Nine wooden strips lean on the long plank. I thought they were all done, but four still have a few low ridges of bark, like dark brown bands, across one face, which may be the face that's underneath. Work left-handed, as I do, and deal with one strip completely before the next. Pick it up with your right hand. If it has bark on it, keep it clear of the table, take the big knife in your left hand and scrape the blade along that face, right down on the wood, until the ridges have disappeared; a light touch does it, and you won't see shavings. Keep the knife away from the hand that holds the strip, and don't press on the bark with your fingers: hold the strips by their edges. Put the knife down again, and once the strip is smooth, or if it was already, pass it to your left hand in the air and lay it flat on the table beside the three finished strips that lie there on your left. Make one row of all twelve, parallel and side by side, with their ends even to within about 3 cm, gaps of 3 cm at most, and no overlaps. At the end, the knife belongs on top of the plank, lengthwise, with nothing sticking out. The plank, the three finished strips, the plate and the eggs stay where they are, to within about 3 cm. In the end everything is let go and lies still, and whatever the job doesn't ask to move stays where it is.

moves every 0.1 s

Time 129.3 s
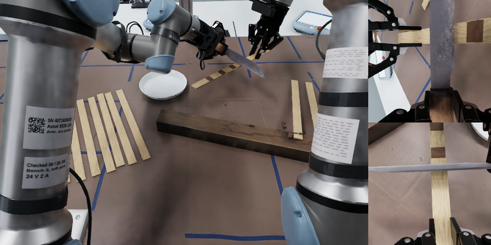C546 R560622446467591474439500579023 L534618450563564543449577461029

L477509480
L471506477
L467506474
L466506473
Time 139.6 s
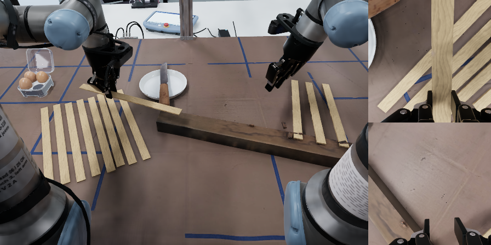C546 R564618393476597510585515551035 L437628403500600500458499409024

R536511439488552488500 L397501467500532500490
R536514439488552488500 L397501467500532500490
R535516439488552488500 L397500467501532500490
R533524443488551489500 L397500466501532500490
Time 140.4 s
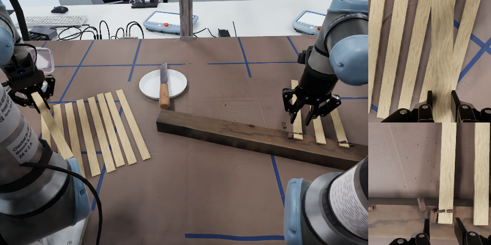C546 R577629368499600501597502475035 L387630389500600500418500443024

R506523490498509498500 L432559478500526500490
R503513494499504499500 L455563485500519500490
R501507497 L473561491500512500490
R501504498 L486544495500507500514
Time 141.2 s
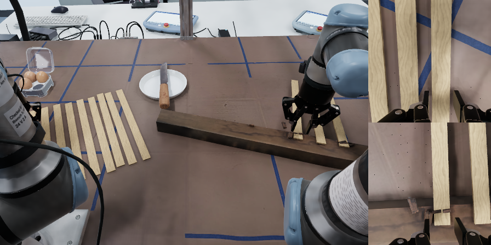C546 R578633366500600500595500470035 L373649384500600500408500460031

L500484500
L500475500
L499467501
L499473502
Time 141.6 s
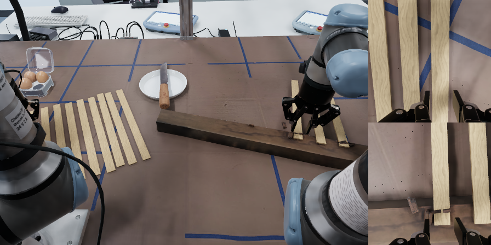C546 R578633366500600500595500470035 L373645384500600499408500461030

L499480502
L499487502
L500492501
L500495501
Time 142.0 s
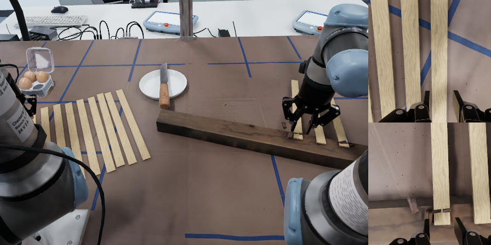C546 R578633366500600500595500470035 L373641384500600499408500461030

L500497501
hold
hold
hold
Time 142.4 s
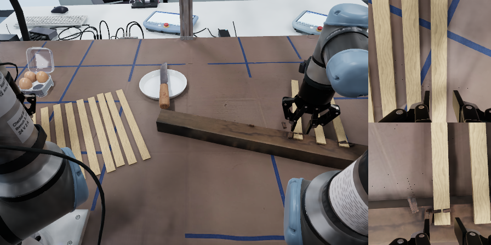C546 R578633366500600500595500470035 L373641385500600500408500461030

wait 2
R502503501 L500496500500498500500
R503505502 L500491500
R503509502 L500484500500495500500
R503512501 L501477500500494500500
R502516500 L505470501500492500515
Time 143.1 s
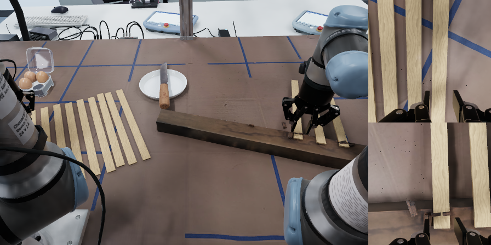C546 R579634367500600500595500470035 L373638385500600500409500458030

R501518499 L509466503500491500515
R500516499 L516464506500490500515
R500514499 L522465508500489500515
R500509499 L528468510500489500500
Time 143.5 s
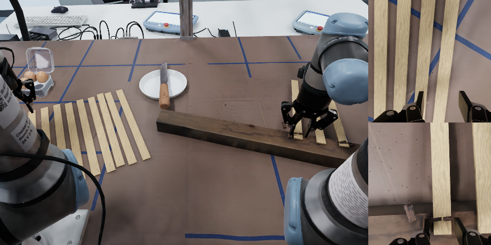C546 R579638367500600500595500470035 L377629386500600500413500450045

R500506499 L533472512500489500500
R500503499500500500464 L537477513500489500500
R500502499500500500464 L539480514500489500500
R500500499500500500464 L541484515500488500500
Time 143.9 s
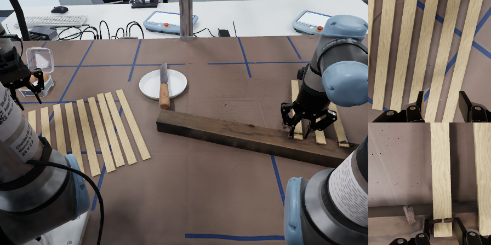C546 R579639367500600501595500470030 L385624389500600500418500442045

R500499499 L542486515500488500500
R500483500500500500475 L542489516500488500500
R499468500500500500477 L543491516500488500500
R498462503497489506477 L543493516500488500500
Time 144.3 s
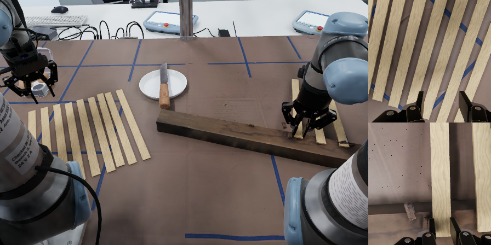C546 R579636366500600500595500470023 L395621392500600500424500435045

R496461505495478512477 L544495516500489500500
R494465507493468519490 L544495516500489500500
R492468509492462525490 L544496516500489500500
R490472511493461530490 L544496516500488500500
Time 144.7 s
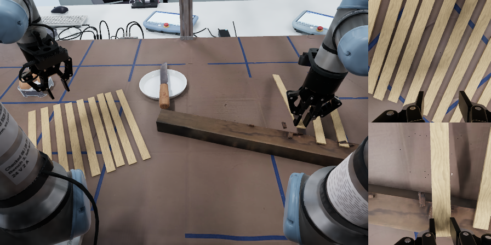C546 R577628368487599493599513492023 L406619396500600500431500428045

R489475513494461533490 L544496516500488500500
R488478515496462536490 L543497516500488500500
R487479516497463538490 L543497516500488500500
R487481517499465540490 L543497516500489500500
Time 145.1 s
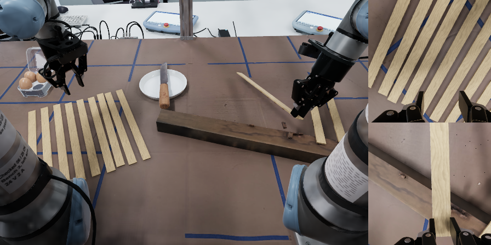C546 R574622371463591481589541522023 L417618400500600501439500421045

R487483518500467542490 L544497516499489500500
R486485519502470544490 L544496516499489500500
R486486519504472545490 L544496516499488500500
R486488520505475547490 L542497515500489500500
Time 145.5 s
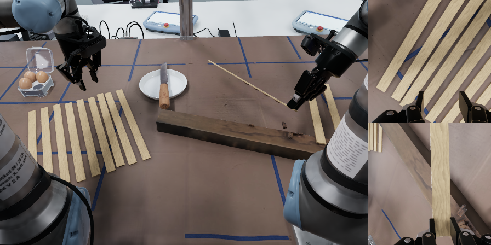C546 R571619375440574469560567544023 L427617403500600500446500416045

R487488520507477548490 L540497514500489500500
R487489520508479549490 L535497512500491500500
R487490521509482550490 L531498511500492500500
R487491521510485551490 L525498509500493500500
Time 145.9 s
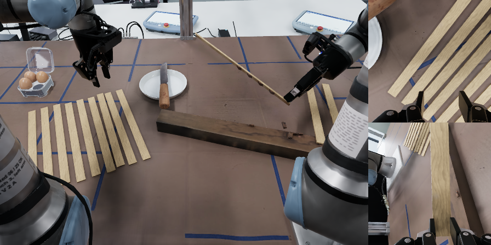C546 R568617380421548460520580557023 L436617406500600500453500412045

R487492521510488551490 L520499507500494500500
R488492520510491551490 L513499505500496500500
R488493520510494551490 L508500503
R490494518509496544490 L504500501
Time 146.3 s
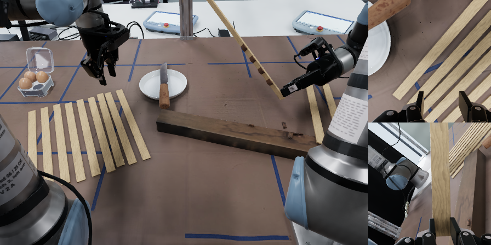C546 R565615384412516456481574565023 L440616408500600501457500410045

R491495515508498538490 L502500500
R494496511506500526490
R497497507503500516490
R498498504502500509490
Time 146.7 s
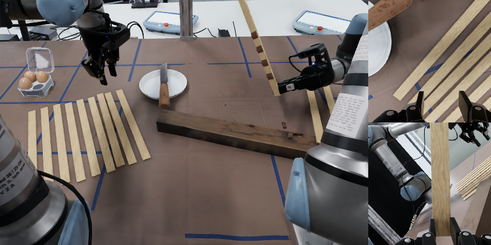C546 R563614387411496455463563569023 L440616408500600501457500410045

R499499502501500504490
hold
hold
hold
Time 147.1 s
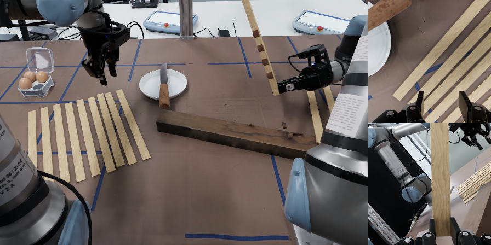C546 R563614388411494455461561569023 L440616407500600500457500410045

hold
hold
L506500504500492500500
L512499508499483500500
L521498514499470500500
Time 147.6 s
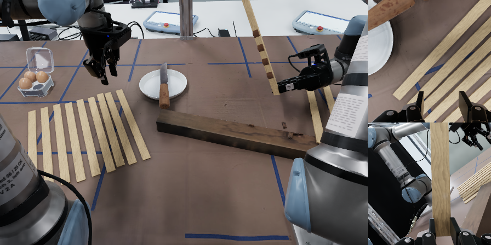C546 R563614388411494455461561569023 L442616408500600500462500407045

L529498519499459500500
L534497522499451500500
L537497524500446501500
L539497525500444501500
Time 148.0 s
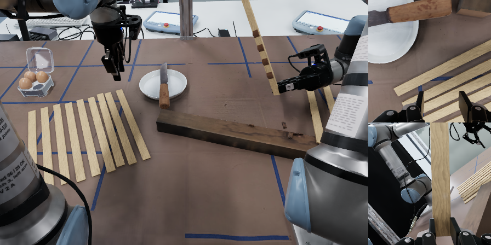C546 R563614388411494455462561569023 L449616413499600499499499400045

L540498525499443501500
L540499526499443501500
L540500526499443501500
L540501526499443501500
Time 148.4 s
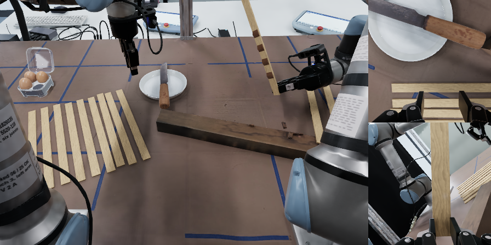C546 R563614388411495455462561569023 L459615419499600498545499411045

L540503525499443501500
L540506525499442501500
L540508525499442501500
L539513524500442501500
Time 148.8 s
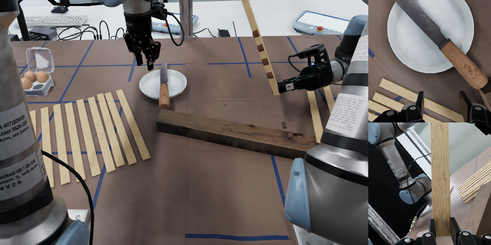C546 R563614388411495455462561569023 L468616425499600497581499442045

L538518523500442501500
L532525520500443501500
L528531517500444501500
L520537512500456500500
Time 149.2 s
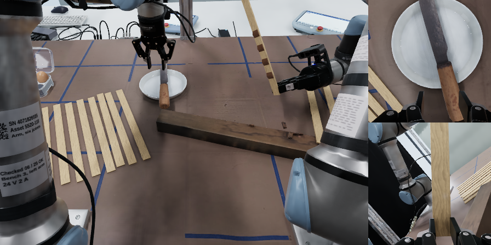C546 R563614388411495455462561569023 L476622429500600497599500486045

L513541508500468500500
L508532505500481500500
L504523502499489500500
L502514500499495500500
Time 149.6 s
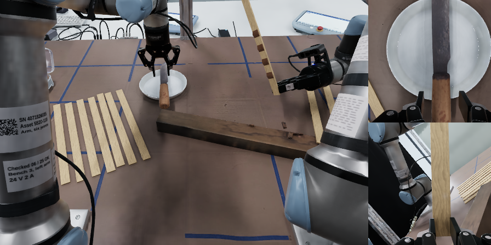C546 R563614388411494455462561569023 L479629431500600497600500507045

L501508499
L501504499
L501503499
hold
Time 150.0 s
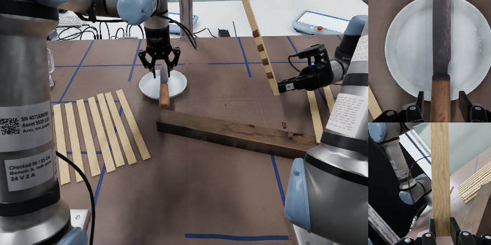C546 R563614388411494455462561569023 L479631431500600496600500508045

hold
hold
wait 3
L500514501
L500529501
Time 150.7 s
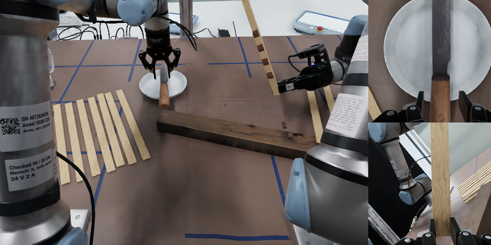C546 R563614388411494455462561569023 L479632431500600496600500508045

L501538501
L501543501
L501534500
L501523500
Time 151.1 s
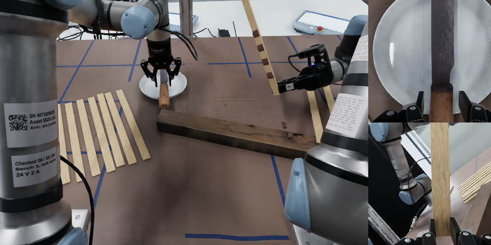C546 R563614388411494455462561569023 L480641431500600496600500508045

L500512500500501500460
L500505500500501500460
L500502500500501500460
hold
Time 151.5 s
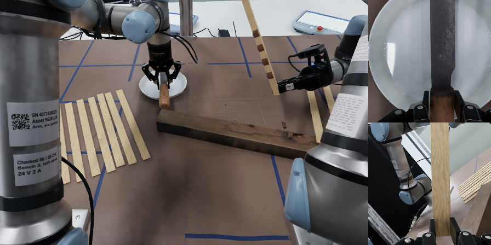C546 R563614388411494455462561569023 L480643431500600496600500507031

L500500500500500500467
L500500500500500500470
L500483500500500500470
L501466499500499499470
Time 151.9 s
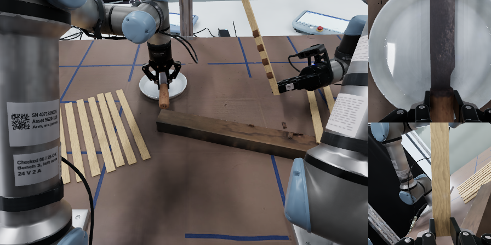C546 R563614388411494455462561569023 L480643431500600496600500507029

L511444491498495493490
L523424484496490487490
L540422470494485481490
L555426459493482478490
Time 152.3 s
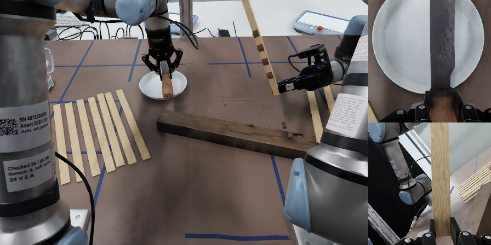C546 R563614388411494455462561569023 L484628427509599493599492514029

L568438448492480476490
L577449441491480475490
L582459435491480474490
L585464433491480474490
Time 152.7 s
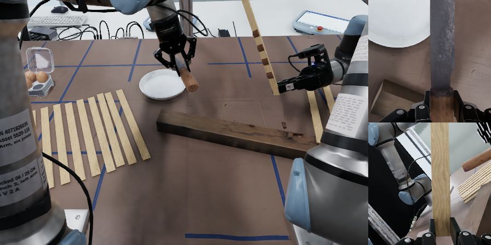C546 R563614388411494455462561569023 L502616413531595489591474531029

L586467432491480474490
L587469432491480474490
L587469432491480474490
L587469431491480474490
